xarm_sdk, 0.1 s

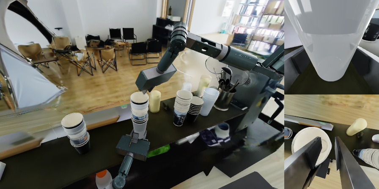R 596 -220 304, 49 14 -86, 27 -96 0, 24. L 585 -181 35, 81 -58 -7, -58 -81 0, 62. Base. Head -20 35. Camera 99 -18 654, 77 -28 -57, -33 -94 1
right.set_servo_cartesian([596.2, -219.6, 304.1, -179.9, -30.9, 15.4])
right.set_gripper_position(256)
left.set_servo_cartesian([585.0, -181.0, 35.0, -179.4, -85.8, -36.1])
left.set_gripper_position(662)
base.move(0.0, 0.0, 0.0)
head.move(-20.1, 35.2)

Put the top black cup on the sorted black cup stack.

right.set_servo_cartesian([596.3, -222.3, 285.9, -180.0, -30.3, 15.4])
right.set_gripper_position(236)
left.set_servo_cartesian([584.9, -181.0, 35.0, -179.1, -85.8, -36.4])
left.set_gripper_position(632)
head.move(-20.0, 35.2)
